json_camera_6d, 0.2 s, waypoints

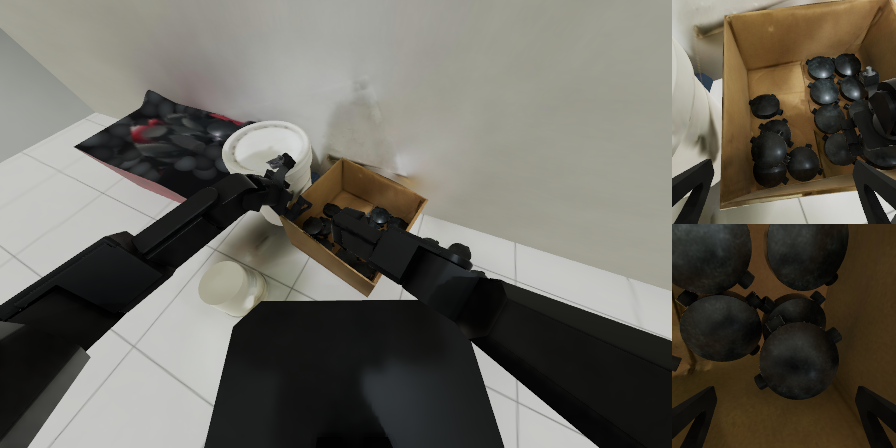R 79 103 678, 17 70 69, 80 30 -51, 98. L -112 -82 544, 51 -8 86, 70 62 -36, 99. Base. Camera 797, -1 -51 -86
{"right": {"position": [0.079, 0.103, 0.678], "rotation": [0.570, -0.642, 0.513, 0.804, 0.305, -0.511], "gripper": 0.098}, "left": {"position": [-0.112, -0.082, 0.544], "rotation": [0.498, -0.784, -0.372, 0.701, 0.616, -0.360], "gripper": 0.099}, "base": [0.000, 0.000, 0.000]}

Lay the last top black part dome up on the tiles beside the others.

{"right": {"position": [0.088, 0.137, 0.688], "rotation": [0.640, -0.595, 0.486, 0.744, 0.321, -0.586], "gripper": 0.100}, "left": {"position": [-0.113, -0.083, 0.544], "rotation": [0.499, -0.783, -0.370, 0.703, 0.616, -0.355], "gripper": 0.100}, "base": [0.000, 0.000, -0.001]}
